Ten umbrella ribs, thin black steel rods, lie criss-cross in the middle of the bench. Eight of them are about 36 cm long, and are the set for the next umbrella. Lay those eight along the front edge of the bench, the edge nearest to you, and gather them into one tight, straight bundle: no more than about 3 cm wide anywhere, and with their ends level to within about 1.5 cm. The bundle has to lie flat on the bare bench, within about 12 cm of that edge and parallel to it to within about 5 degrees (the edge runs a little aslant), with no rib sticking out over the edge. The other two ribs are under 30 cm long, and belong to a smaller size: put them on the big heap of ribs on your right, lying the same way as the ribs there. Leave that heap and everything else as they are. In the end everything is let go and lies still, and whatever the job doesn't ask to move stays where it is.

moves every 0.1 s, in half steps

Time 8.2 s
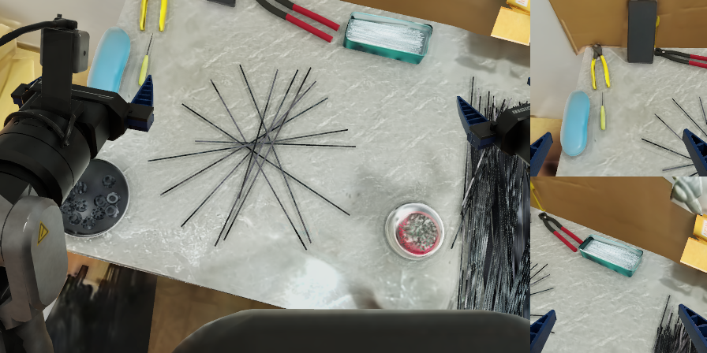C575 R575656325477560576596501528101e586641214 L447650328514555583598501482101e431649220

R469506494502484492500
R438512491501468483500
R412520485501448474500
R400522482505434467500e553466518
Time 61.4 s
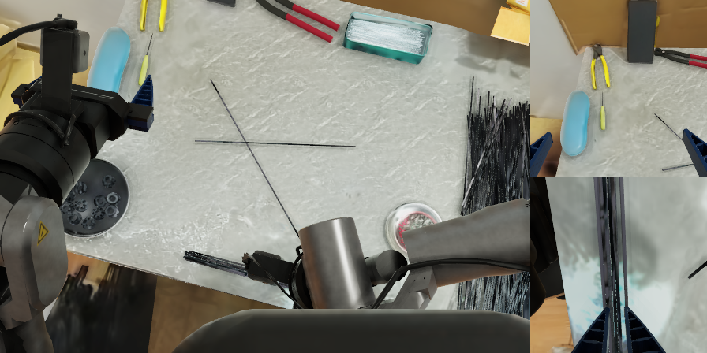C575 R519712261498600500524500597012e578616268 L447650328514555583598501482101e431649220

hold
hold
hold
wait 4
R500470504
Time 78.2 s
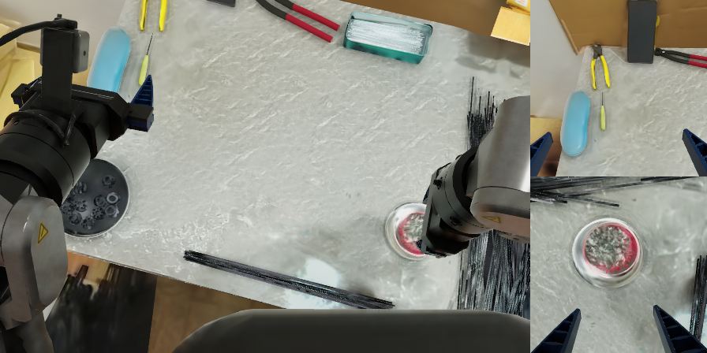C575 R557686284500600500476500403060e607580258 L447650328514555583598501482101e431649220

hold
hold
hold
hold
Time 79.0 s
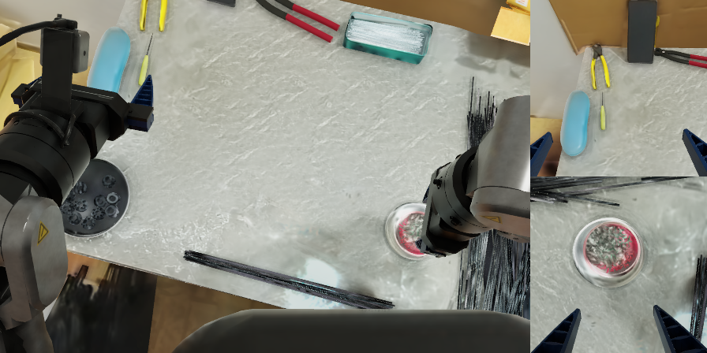C575 R556686284500600500476500403060e607580258 L447650328514555583598501482101e431649220

done
